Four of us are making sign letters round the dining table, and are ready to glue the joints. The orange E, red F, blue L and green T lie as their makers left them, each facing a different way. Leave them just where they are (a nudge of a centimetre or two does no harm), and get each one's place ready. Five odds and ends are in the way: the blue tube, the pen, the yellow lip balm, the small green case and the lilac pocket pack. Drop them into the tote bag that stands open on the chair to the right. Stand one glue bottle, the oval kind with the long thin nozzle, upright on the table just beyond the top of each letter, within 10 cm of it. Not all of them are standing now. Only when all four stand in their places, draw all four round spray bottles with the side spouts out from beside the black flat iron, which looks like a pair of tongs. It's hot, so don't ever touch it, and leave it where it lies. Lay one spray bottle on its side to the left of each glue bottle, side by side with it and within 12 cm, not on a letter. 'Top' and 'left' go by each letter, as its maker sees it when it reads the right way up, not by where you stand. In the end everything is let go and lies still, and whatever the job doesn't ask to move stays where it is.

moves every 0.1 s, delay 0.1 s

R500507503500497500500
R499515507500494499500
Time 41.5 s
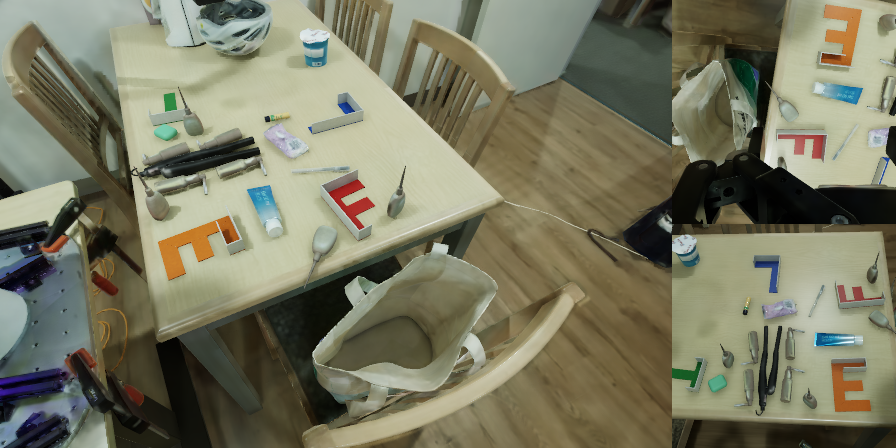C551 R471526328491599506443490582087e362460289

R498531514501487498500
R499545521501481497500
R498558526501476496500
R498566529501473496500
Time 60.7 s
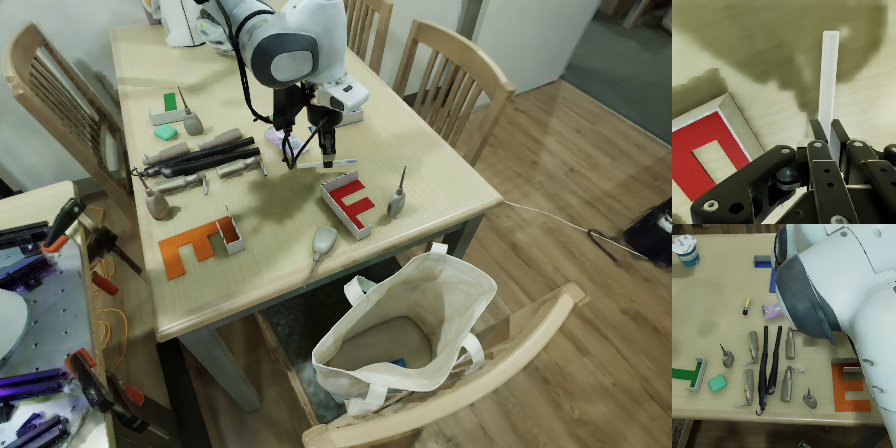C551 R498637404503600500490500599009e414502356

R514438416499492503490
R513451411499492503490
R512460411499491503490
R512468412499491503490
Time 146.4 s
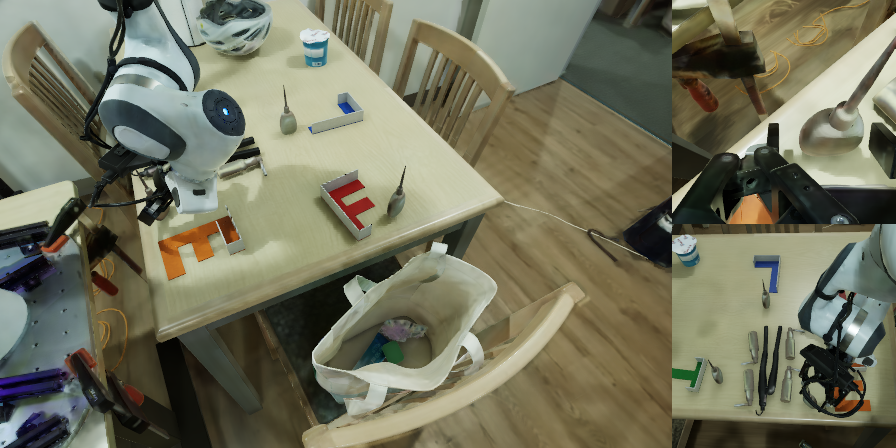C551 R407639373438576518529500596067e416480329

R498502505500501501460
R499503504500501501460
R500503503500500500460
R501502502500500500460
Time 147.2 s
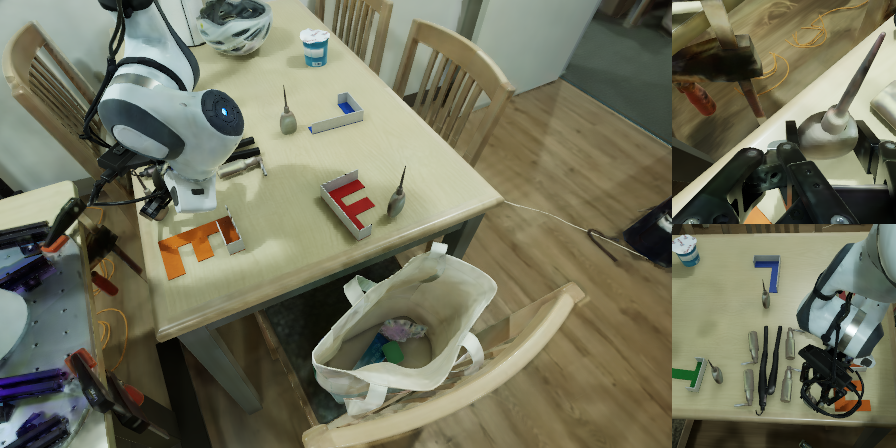C551 R406639374437576519529500596043e415480329

R502502501
R502502501
R502502500
R502493500
R502483500
R509467500
R515452499
R536446494500501501490
R555446489
R573457485498503501490
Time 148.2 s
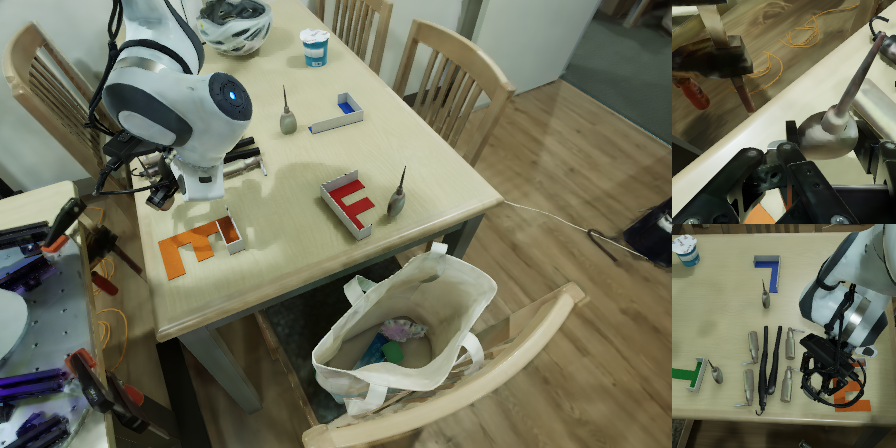C551 R413632376438576521529498596043e413477327

R582469484497504502490
R585484483497504503490
R585496483496503504490
R576511486496502505490
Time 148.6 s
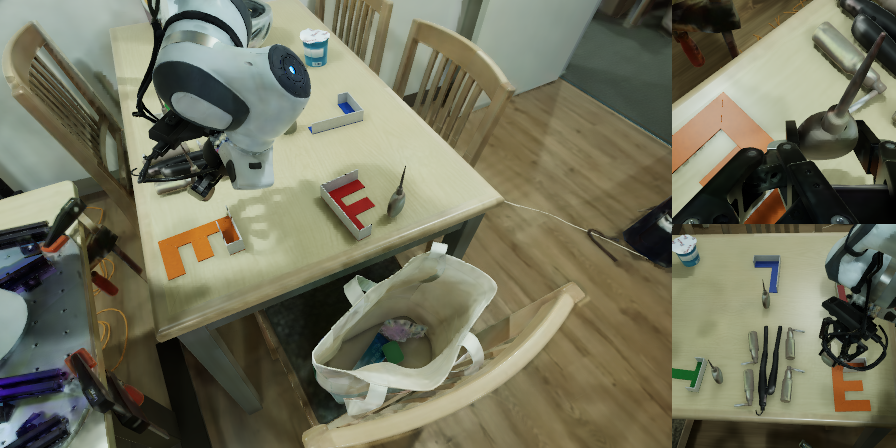C551 R438624373442578523532496595043e414476323

R568522488496502506490
R546530491496501506490
R529533492496500506490
R514528494496500505490
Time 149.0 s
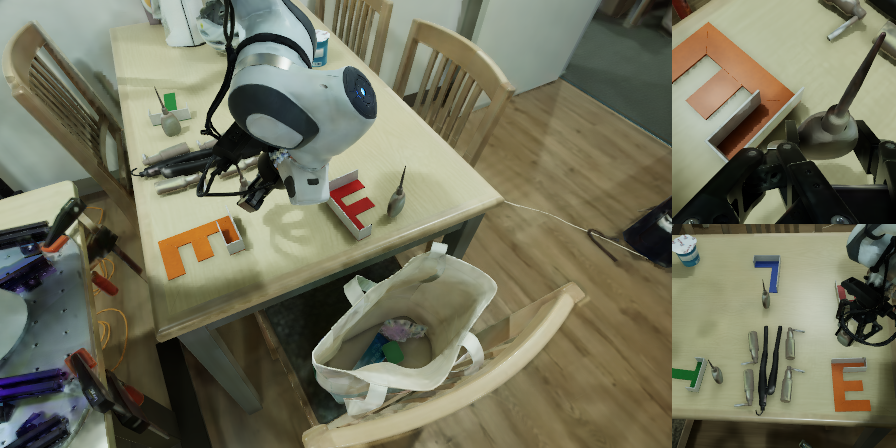C551 R459632370441577524534497594043e426487324

R505521494497499505490
R503512494497499504490
R502506493498499503490
R502501493
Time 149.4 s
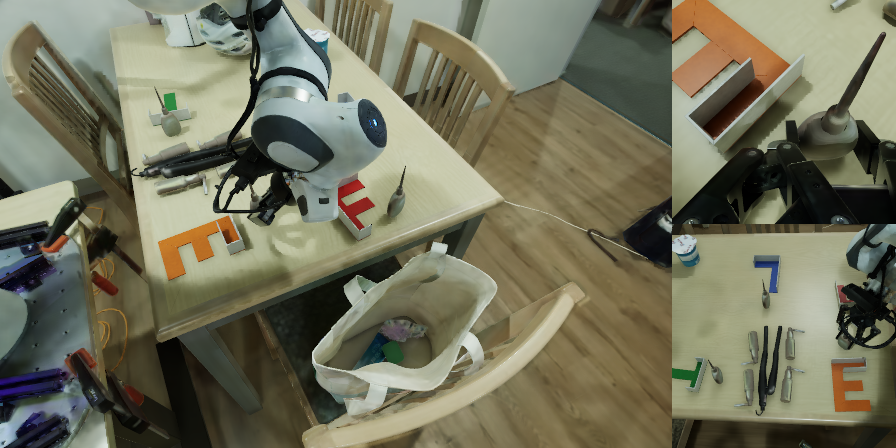C551 R459639370439576523534498594043e431494326

R502502493
R502503493
R502504493
R502504493
R502504493
R502504493
R502504493
R502504493
R502504493
R502504493
R502504493
R501503496499500501490
R500501500500500500490
R500501499500500500523
R500501499500500500523
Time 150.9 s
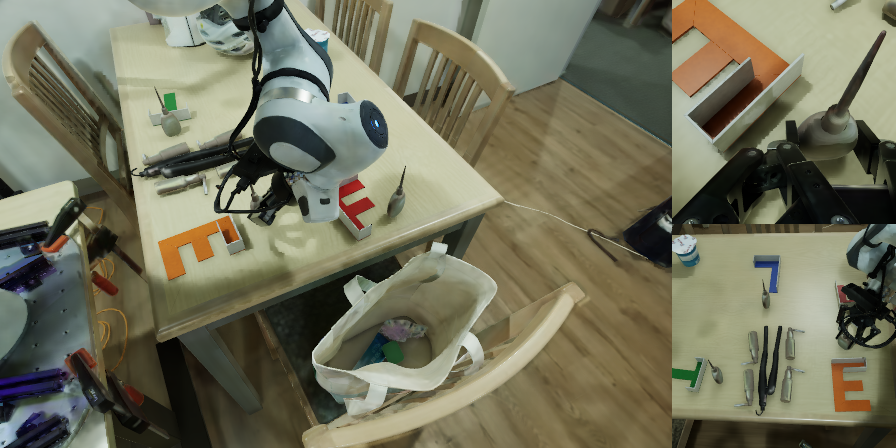C551 R460639371439576523534498594043e432495326

R501500499500500500523
R501499499500500500516
R505492497500500500508
R508487496
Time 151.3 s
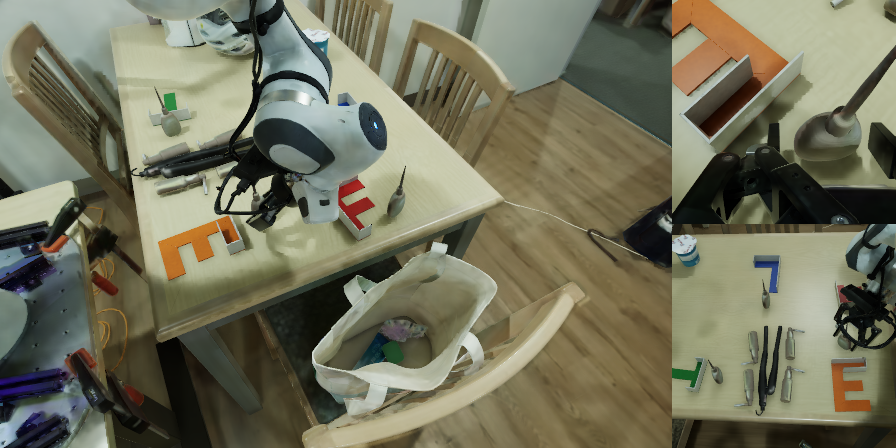C551 R460640371439576523534498594066e432495326

R517475492
R524464487
R534454486496501497500
R542446485492501494500
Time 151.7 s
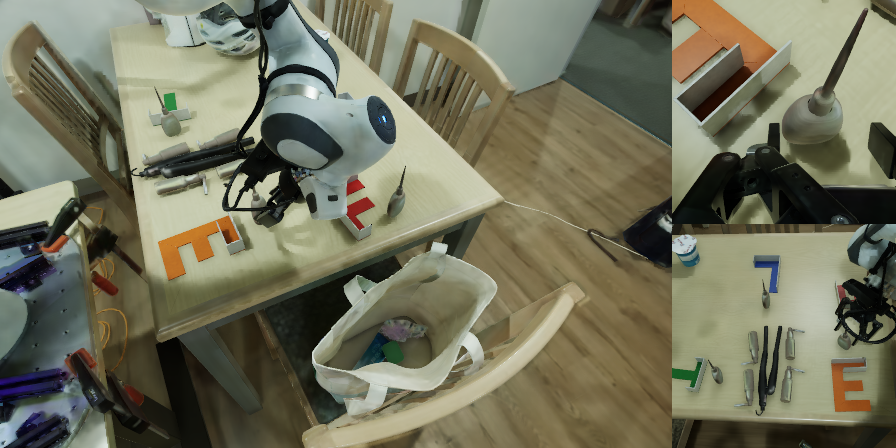C551 R465638371441577524534497594066e432494326

R544451493484504485500
R543458501477506478500
R541469509473508471500
R539476515472509467500
